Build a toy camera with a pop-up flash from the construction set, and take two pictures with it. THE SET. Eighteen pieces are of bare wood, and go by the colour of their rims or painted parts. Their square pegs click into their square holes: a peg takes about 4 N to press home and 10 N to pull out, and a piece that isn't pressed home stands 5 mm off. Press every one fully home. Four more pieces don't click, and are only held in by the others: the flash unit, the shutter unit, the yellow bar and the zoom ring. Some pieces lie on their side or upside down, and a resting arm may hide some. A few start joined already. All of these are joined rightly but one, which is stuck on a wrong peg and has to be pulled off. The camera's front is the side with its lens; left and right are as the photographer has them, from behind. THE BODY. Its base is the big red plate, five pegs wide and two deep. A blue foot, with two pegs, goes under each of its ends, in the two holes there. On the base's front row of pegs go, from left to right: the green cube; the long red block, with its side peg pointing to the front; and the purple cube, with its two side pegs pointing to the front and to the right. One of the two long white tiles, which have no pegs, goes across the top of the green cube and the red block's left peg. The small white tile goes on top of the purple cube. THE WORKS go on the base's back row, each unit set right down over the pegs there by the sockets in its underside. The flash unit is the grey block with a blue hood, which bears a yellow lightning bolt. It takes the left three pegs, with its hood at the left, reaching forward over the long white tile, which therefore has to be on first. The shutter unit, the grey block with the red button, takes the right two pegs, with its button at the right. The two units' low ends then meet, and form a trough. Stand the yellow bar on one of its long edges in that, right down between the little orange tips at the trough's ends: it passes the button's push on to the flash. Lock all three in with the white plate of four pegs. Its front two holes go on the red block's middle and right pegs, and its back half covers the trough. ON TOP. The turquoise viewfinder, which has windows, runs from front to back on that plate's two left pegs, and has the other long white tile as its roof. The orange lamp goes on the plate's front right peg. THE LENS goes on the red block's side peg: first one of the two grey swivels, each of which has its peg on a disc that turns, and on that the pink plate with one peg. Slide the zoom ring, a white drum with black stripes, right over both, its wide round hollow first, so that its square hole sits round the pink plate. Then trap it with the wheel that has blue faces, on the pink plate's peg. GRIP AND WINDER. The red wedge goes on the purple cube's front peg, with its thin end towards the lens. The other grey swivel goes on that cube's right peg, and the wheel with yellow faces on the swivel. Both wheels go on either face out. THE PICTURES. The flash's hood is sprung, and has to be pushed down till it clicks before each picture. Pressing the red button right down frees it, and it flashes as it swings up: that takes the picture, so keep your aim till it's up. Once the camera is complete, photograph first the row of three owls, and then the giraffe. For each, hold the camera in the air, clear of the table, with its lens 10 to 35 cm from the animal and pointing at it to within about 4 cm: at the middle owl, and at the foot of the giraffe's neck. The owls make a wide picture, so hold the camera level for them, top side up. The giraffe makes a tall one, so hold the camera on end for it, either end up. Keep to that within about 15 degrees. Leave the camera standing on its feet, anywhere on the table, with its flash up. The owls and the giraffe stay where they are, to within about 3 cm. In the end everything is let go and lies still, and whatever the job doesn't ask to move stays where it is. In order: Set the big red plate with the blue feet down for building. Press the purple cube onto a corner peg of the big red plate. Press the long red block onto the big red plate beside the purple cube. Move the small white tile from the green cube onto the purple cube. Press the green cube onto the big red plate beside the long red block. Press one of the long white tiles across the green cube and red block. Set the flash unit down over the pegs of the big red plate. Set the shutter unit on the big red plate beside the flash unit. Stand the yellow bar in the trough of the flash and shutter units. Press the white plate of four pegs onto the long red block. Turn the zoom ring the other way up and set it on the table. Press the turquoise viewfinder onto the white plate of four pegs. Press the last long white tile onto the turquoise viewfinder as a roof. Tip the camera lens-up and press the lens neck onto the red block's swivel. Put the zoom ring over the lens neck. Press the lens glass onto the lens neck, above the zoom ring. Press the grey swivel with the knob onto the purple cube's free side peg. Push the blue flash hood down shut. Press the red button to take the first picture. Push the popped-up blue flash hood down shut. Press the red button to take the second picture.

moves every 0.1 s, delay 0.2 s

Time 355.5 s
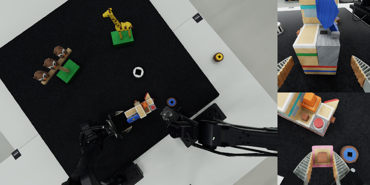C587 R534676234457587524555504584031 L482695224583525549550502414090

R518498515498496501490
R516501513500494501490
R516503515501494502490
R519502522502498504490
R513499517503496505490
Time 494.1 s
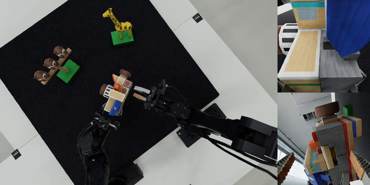C587 R496655258409504541494597477090 L471665243538531587591502459062

R504489485513497488460 L491492515494500514490
R504497488516498487460 L491497514493502516490
R503498488519498487460 L493509509488503518490
R503493483523497488479 L493516507484504520490
R505487482526496490500 L493516505483505522490
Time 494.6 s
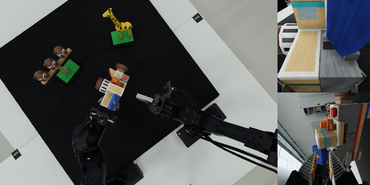C587 R499644252407504537501600492012 L467660249533539586590516458062

R504489483528497491500 L494515501483507523490
R504492485528497491500 L494514497483508523490
R504495485529497491500 L495514494483509522490
R505497485529497491500 L496515490482510521490
R505500484529497491500 L497514488481512520490
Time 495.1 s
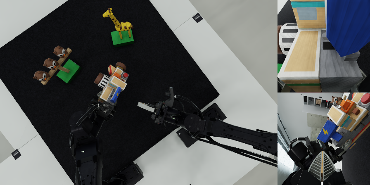C587 R501640245405502531509597522000 L464660254524559577579533449062

R504502484529498491500 L498513485481513519490
R504504486529498491500 L498512482480514518490
R504503486529498492500 L499511479480514518490
R505503487529498493500 L500511477479515517490
R504502486529498493500 L501510474478516516490
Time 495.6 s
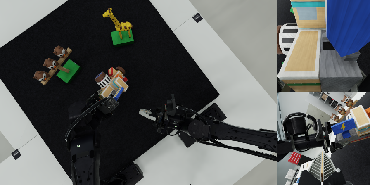C587 R502638238403500526514584553000 L461661254515576563560544433062

R504502487529498494500 L501510471478516515490
R503502487529498494500 L500509468477516514490
R503503488530499495500 L500509465476517513490
R503502488530499495500 L501508463475517513490
R502501488530499496500 L501508461474518512490
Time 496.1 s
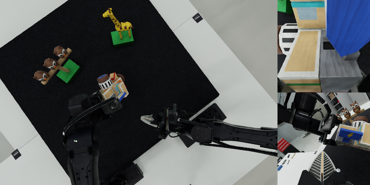C587 R504639233402498520515560578000 L460659252507587548535543417062

R502498489530499498500 L502507458473518512490
R501498489529498499500 L502509461476513507490
R501497490529498499500 L503511465480507504490
R499496490529498500500 L504513468483503500490
R497496489530498501500 L504513471485501499490
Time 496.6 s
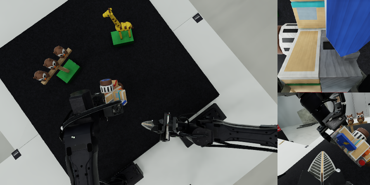C587 R504639228401498515514529595000 L459656248500594534510534407062

R492499491530497501500 L505512474487500498490
R488502492530497500500 L505511475487499498490
R479506500526497501500 L505511476487499498490
R472507507523497503500 L504510479489499498490
R474504510517498505500 L504508483491499498490
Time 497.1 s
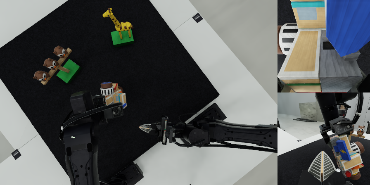C587 R501641225401497510510495599000 L459657246500595530508530405062

R478496510512497508500 L503504487494499499490
R482483509508497512500 L502502490496499499490
R483479511505498513500 L501501494497499499490
R485484509504498510500 L500501496
R490484505503498509500
